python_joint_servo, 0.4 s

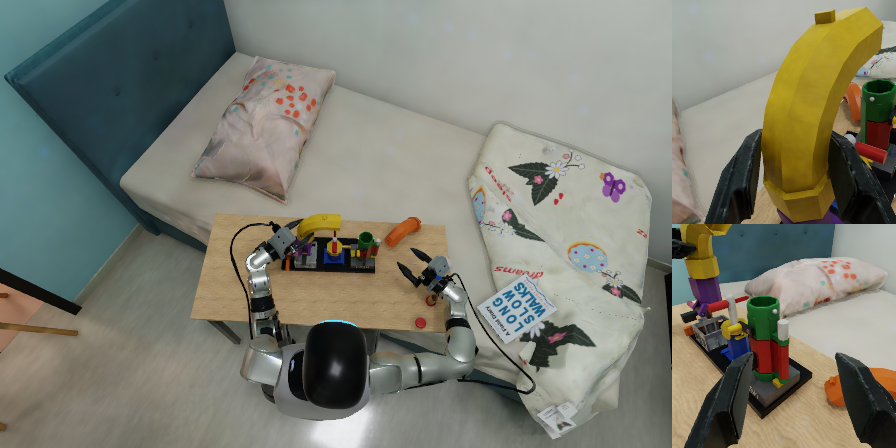R joints -38 -89 58 19 92 -28 55, 332 -213 262, 66 75 -1, 75 -67 0, 59. L joints -34 1 24 -8 12 18 -63, 381 84 313, 71 -71 -1, -68 -67 -30, 44. Camera -105 -14 1226, 48 1 -87, 6 -100 2
right.servo_j([-0.669, -1.545, 1.019, 0.328, 1.610, -0.480, 0.954])
right.gripper.move(0.059)
left.servo_j([-0.585, 0.016, 0.421, -0.136, 0.202, 0.314, -1.093])
left.gripper.move(0.044)

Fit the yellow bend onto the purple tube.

right.gripper.move(0.060)
left.servo_j([-0.577, 0.020, 0.434, -0.135, 0.193, 0.308, -1.091])
left.gripper.move(0.000)
